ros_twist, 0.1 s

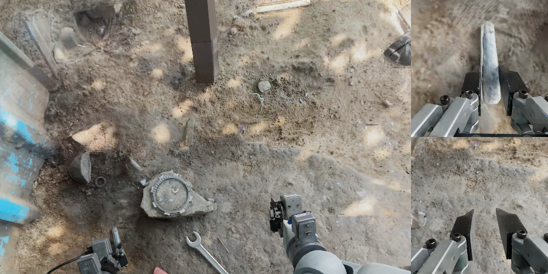R 330 -210 182, 61 11 -78, 17 -99 0, 24. L 225 229 22, 49 2 -87, 27 -95 12, 18. Camera 178 -25 1222, 30 0 -96, -1 -100 0

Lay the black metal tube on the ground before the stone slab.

right_twist: {linear: {x: 0.000, y: 0.000, z: 0.000}, angular: {x: 0.00, y: 0.00, z: 0.00}}
right_gripper: {position: 0.024}
left_twist: {linear: {x: 0.003, y: -0.003, z: 0.005}, angular: {x: 0.00, y: 0.00, z: 0.00}}
left_gripper: {position: 0.000}
